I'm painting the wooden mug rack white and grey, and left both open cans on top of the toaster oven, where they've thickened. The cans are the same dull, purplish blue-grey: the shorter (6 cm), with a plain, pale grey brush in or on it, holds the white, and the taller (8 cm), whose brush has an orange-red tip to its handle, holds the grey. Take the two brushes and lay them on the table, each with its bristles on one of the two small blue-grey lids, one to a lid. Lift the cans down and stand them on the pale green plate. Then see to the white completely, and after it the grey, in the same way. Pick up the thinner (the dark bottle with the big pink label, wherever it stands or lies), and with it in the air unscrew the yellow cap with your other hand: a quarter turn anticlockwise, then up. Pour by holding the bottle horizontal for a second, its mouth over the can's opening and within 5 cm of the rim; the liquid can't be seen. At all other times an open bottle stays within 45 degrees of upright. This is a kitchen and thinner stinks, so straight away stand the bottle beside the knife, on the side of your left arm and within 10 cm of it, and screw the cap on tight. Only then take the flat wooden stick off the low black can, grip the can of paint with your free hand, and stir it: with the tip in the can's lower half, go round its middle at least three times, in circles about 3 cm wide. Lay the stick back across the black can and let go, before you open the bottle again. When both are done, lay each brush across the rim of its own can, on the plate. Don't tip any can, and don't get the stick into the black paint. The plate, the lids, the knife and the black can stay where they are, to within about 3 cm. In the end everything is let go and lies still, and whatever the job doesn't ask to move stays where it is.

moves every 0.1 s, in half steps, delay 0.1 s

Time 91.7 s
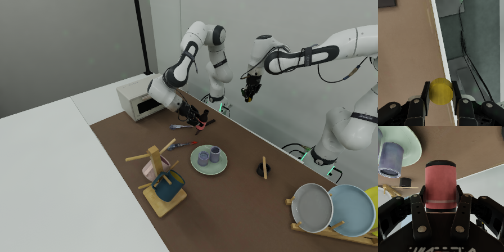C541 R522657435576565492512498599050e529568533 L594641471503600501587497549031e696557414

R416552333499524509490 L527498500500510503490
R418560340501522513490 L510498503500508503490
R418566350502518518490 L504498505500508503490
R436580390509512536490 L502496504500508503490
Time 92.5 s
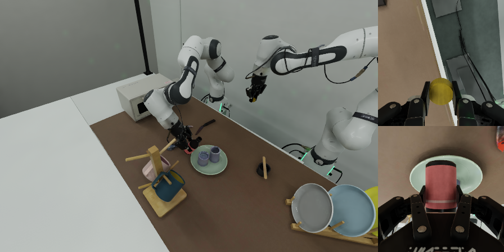C541 R507672402552584484530500596050e524581515 L599641472502600501589498545031e702557413

R463564510523498574490 L501496496
R459532520521498574490 L500498493
R458506521521498574490 L501498496
R463484520521498574490
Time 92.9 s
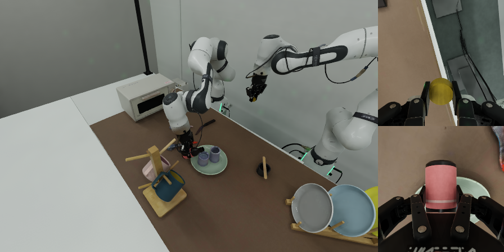C541 R505681401520598495530499596050e533580511 L599641472501600501590498544031e703557414

R467474518521498574490
R472470515521496574490
R477470515522496572490
R478474516520496564490
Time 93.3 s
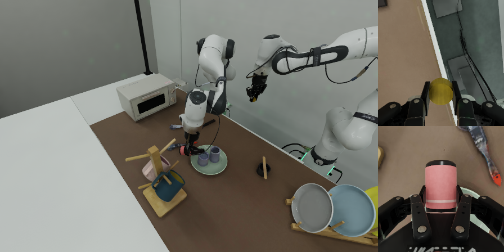C541 R502676402484599505530500595050e542578510 L599641471501600501590499544031e704557414

R479476512519496556490
R477482508514496539490
R475488504510496524490
R473494500505496514490
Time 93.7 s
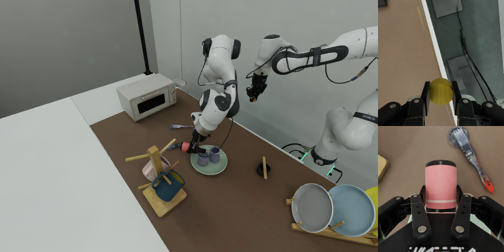C541 R503673404462592513530499595050e549578508 L599641471501600501590499544031e704557414

R471496499505496511490
R472498497503496510490
R478498496503494510490
R485500497504496508490
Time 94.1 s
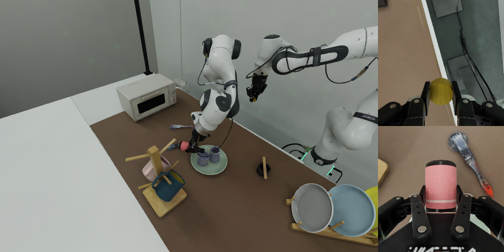C541 R501672404459590514530499595050e549578508 L599641471501600501590499544031e704557414

R492502494504496505490
R496504495
R499506494
R499506494
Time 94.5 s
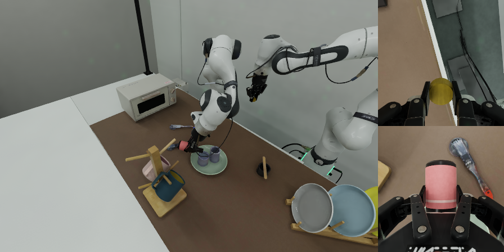C541 R500672404457589514529499596050e549578508 L599641471501600501590499544031e704557414

R498504496
hold
hold
hold
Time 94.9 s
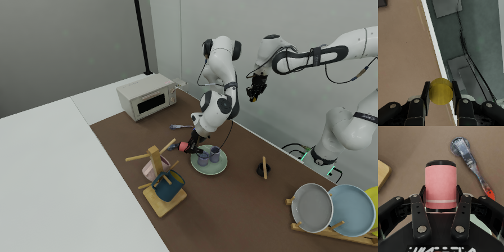C541 R499673404456589514529499596050e549579507 L599641471501600501590499544031e704557414

hold
hold
hold
hold
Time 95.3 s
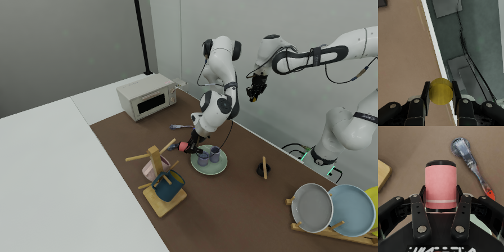C541 R499673403456589514529499596050e549579507 L599641471501600501590499544031e704557414

hold
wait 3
R502510501493500483490
R503520502489500467490
R506530499481502447490
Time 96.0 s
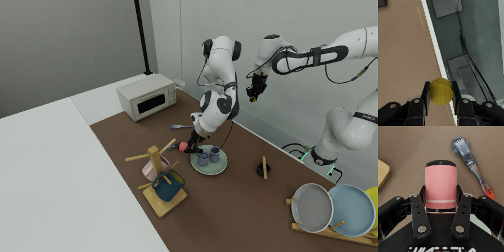C541 R500673403459590514528498596050e548579507 L599641471501600501590499544031e704557414

R506534499477502436490
R510534500473502431490
R517534500473502428490
R527530497473502428490
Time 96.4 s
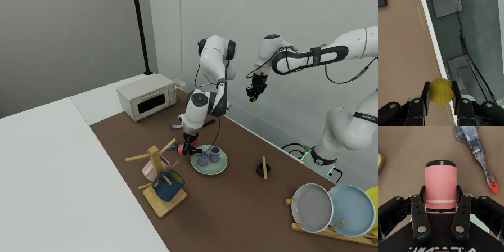C541 R499678403488599506528497596050e541579509 L599641471501600501590499544031e704557414

R532528493472502430490
R538504488473504431490
R542484483473504431490
R537456487474504430490
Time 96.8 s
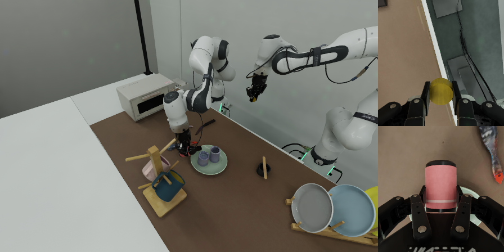C541 R502680403523597495527499596050e532580512 L599641471501600501590499545031e704557414

R525432486475504428490
R518422496475500428490
R515422503478498428490
R535452537484488439490
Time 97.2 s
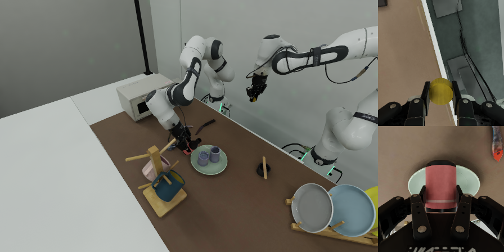C541 R506672405554583485527500596050e524581515 L599641471501600501589499545031e704557414

R556478565491478451490
R580500590495470462490 L481504496500498500490
R599508609497466466490 L461506492500496500490
R609510623498464469490 L426512483500490500490
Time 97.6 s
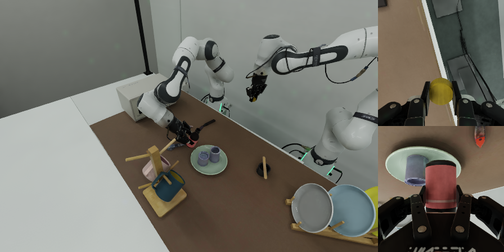C541 R511669416573568492513498599050e518583518 L599641472501600502589498545031e702557414

R610508634499464470490 L395518474499488502490
R608502644500464473490 L358524464496484502490
R604500649502464474490 L333530458493482503490
R602502655502462477490 L317532457493480503490
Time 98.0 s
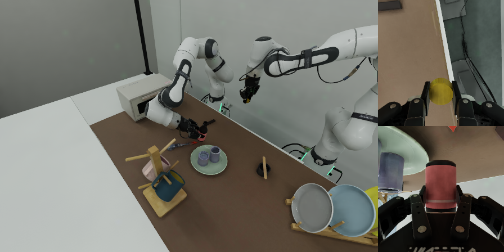C541 R525672433583555509490498600050e519581520 L587643469501600503586497551031e692557415

R601506657501460478490 L308532458493480503490
R590526639500466483490 L310532459493480503490
R577544619501472486490 L312528460493480503490
R552554582501484491490 L340534466493484503490
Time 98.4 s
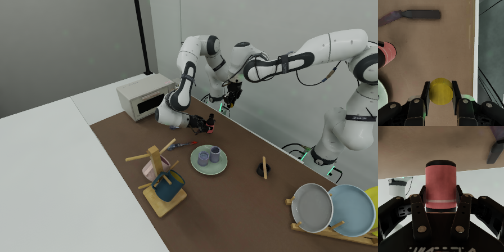C541 R538674452585545527470501595050e521578522 L562648464501600503580497560031e671561416

R533558553502492497490 L366540467493486503490
R517552527 L415544474493492503490
R511548513 L452542478492496501490
R508534506 L477524481492500504490
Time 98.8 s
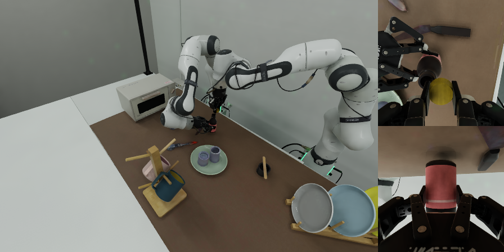C541 R542681460585542532464501593050e521578522 L544656461502600504575496566031e654568417

R508524506 L486504482491500506490
R508516506 L488492482491502509490
R506512505 L488488482491502509490
R506512505 L490490483493502507490
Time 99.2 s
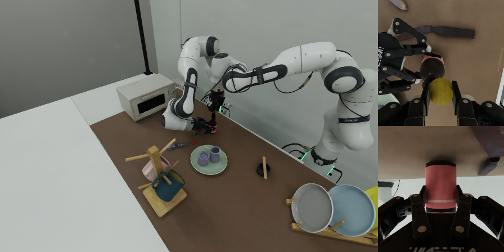C541 R542683460585542532464501593050e520579521 L543659461503600503574496567031e651570417

R506512505 L490490483493502507490
R508510506 L495492486494502505490
R508506506 L497494490496502505490
R506502505 L502494494
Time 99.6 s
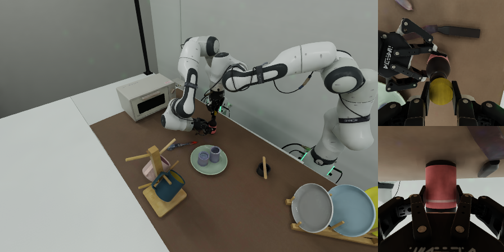C541 R543684460585542532465501594050e520579521 L541658460500600501575499566031e652570417

R505502504 L505496496
R502502504 L507500497
R500502503 L507502497
L507504497
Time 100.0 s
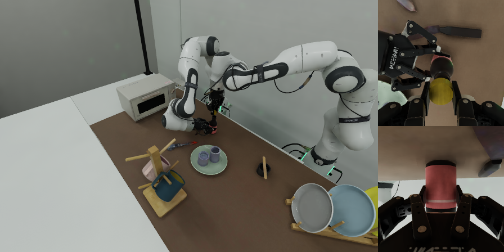C541 R543684460585542532464501593050e520579521 L541657459499600500575501566031e652570417

L504504498
hold
hold
hold
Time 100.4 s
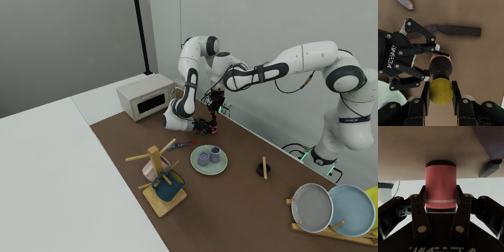C541 R543684460585542532465501594050e520579522 L542657459499600500575501566031e653569417

hold
hold
hold
hold
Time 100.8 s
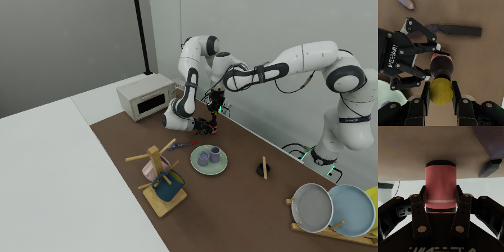C541 R544684461585543532465501594050e520578522 L541657459499600500575501566031e653569416

L503510500
L507522497
L507526497
L507526497
L504518498
L501512498
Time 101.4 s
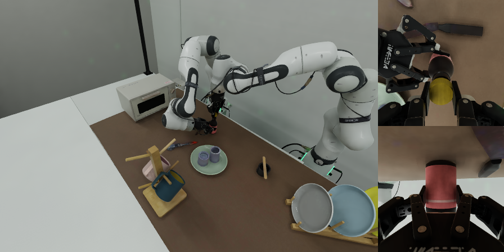C541 R544684461585543532465501594050e520578522 L542661459499600500575500566031e653569416

L500510500
L500508500
L500512500
L500514500500504500490
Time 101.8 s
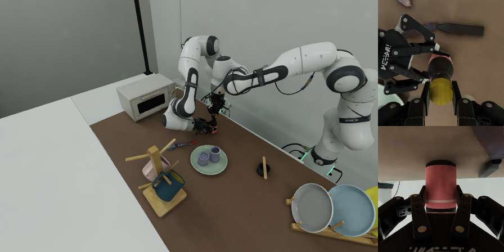C541 R544684461585543532465501594050e520578522 L542662459499600500575501566031e653569416

L501518498500512500490
L501522498500520500490
L501526498498526499490
L501526498498528499490
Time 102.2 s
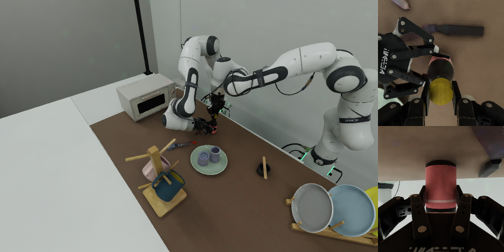C541 R544684461585543532465501594050e520578522 L542663459498600501578501562031e653569416

L501522498498522499490
L501518498500514497490
L501514498498508496490
L501512498498504496490
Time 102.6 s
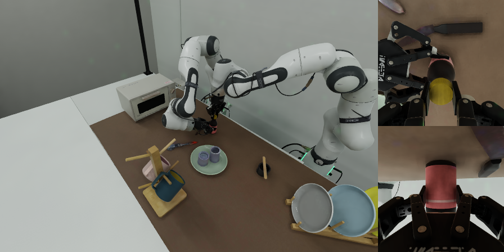C541 R544684461585543532465500594050e520578522 L542665459497600501583502555031e653569416

L501512498
L501512498
L501512498
L501512498
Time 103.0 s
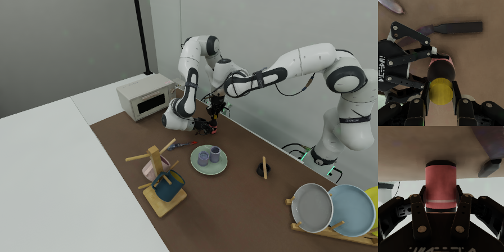C541 R544684461585543532465500594050e520578522 L542665459497600500584503554031e653569416

L501510498
L501510498
L501510498
L501510498
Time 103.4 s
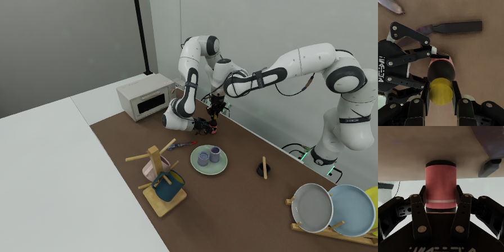C541 R544684461585543532465500594050e520578522 L542665459497600500584502554031e652569416

L501510498
L501510498
L501510498500514497490
L501510498500526497490
L501510498500536497490
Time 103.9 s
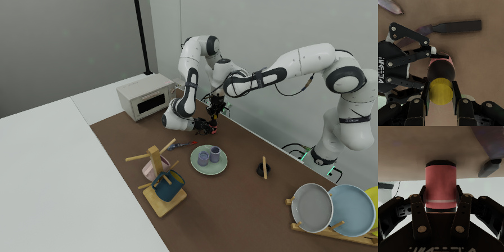C541 R544684461585543532465500594050e520578522 L542665459498600500586502551031e652570416

L500510500500540497490
L500508500500544497490
L500508500500548497490
L498508499498560499490
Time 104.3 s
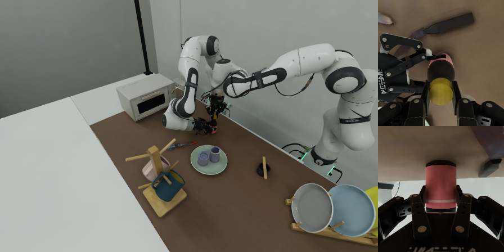C541 R544684461585543532465500594050e520578522 L542665459498600500595502531031e652570415

L498508499498572499490
L500508500498582499490
L500506500498586499490
L500506500498590499490
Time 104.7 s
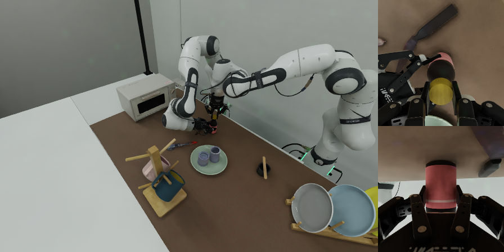C541 R544684461585543532465500594050e520578522 L542665459498600500600502494031e651570415

L500506500498590499490
L500504500498590499490
L500504500498590499490
L500504500500590497490
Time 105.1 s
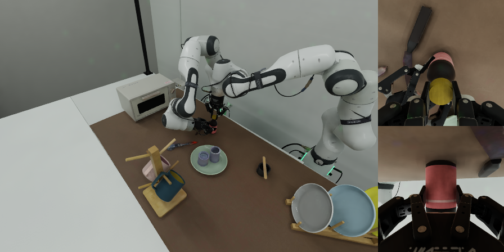C541 R544684461585543532465500594050e520578522 L542665459498600500586502449031e651570413

L501502498500588497490
L501502498500574497490
L501502498498560499490
L501502498498540499490
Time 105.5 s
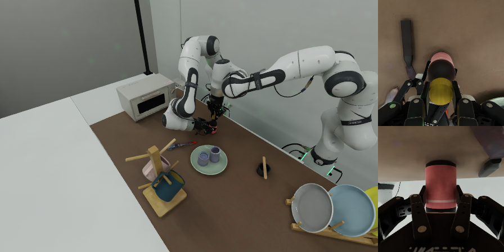C541 R544684461585543531465500594050e520578522 L541665459499600501559502419031e650571412

L502502501498526499490
L502502501498516499490
L502502501498512499490
L502502501498510499490
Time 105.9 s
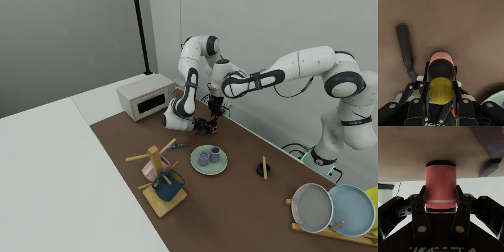C541 R544684461585543531466499594050e520578522 L541665459498600501549501413031e650571412

L502502501500508497490
L503502502501506498490
L503502502
hold
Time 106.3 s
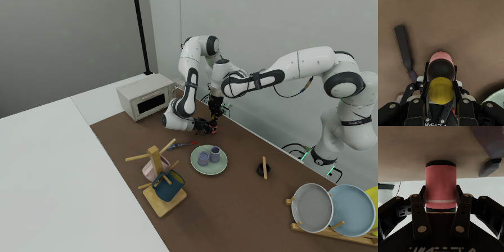C541 R544684461585543531466499594050e520578522 L541665459499600500547501412032e650571412

hold
hold
hold
hold
